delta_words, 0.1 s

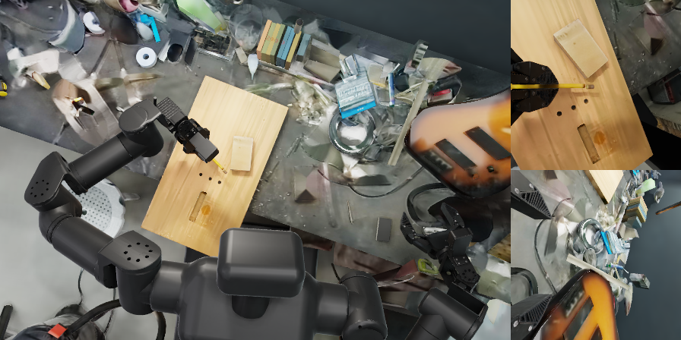R 465 1224 27, -19 59 78, 97 2 22, 108. L -139 1316 179, 27 92 -29, -71 -1 -70, 8. Camera 1408, 0 99 10, 100 0 0

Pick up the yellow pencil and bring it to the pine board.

L left 6 down 2 away 4 cw 1 close 8
